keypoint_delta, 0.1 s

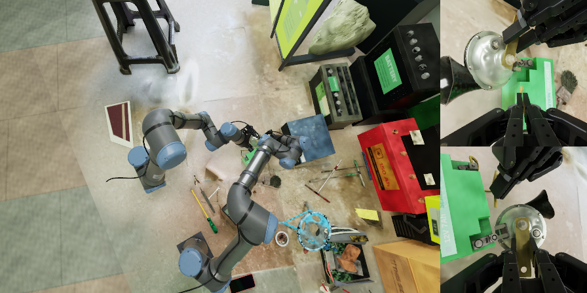R 268 1302 346, -57 78 28, -24 -48 84, 19. L 197 1305 291, 52 84 -14, 47 -42 -77, 3. Camera 1440, 0 97 22, 100 0 0

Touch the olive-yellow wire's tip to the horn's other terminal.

R498487519499492517510511486 L470494506498505518501499511
